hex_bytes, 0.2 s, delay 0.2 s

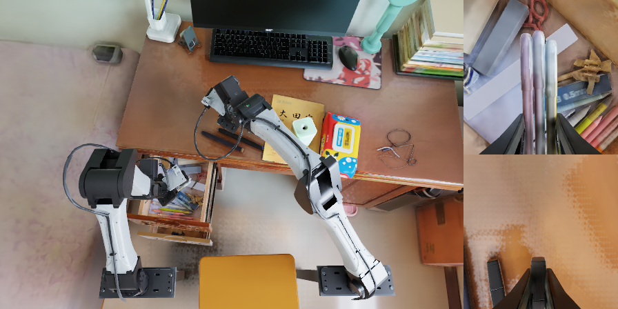R -9 861 460, -22 88 43, 54 -25 80, 13. L -216 1095 270, 30 92 24, 60 2 -80, 29. Camera 921, 0 94 35, 100 0 0

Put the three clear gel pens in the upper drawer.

7F97FA8247F88047FAFFF7E17F5862807809805FFF
